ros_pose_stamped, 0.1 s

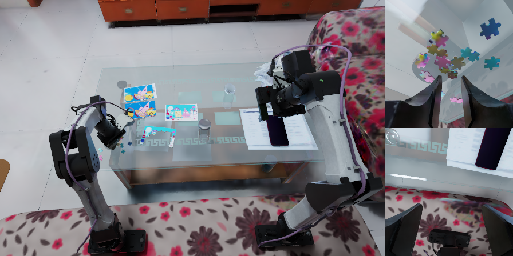R 326 -253 287, 48 7 -87, 15 -99 0, 85. L 389 379 18, 12 -13 -98, -75 -66 0, 27. Camera -110 26 879, 56 -1 -83, -3 -100 -1
right_pose: {position: {x: 0.3259, y: -0.2531, z: 0.2873}, orientation: {x: -0.965, y: -0.071, z: -0.252, w: 0.018}}
right_gripper: {position: 0.0851}
left_pose: {position: {x: 0.3895, y: 0.3790, z: 0.0178}, orientation: {x: 0.907, y: -0.411, z: 0.080, w: 0.035}}
left_gripper: {position: 0.0270}

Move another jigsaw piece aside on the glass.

right_pose: {position: {x: 0.3259, y: -0.2531, z: 0.2873}, orientation: {x: -0.965, y: -0.072, z: -0.252, w: 0.018}}
right_gripper: {position: 0.0854}
left_pose: {position: {x: 0.3864, y: 0.3795, z: 0.0054}, orientation: {x: 0.906, y: -0.415, z: 0.077, w: 0.040}}
left_gripper: {position: 0.0215}
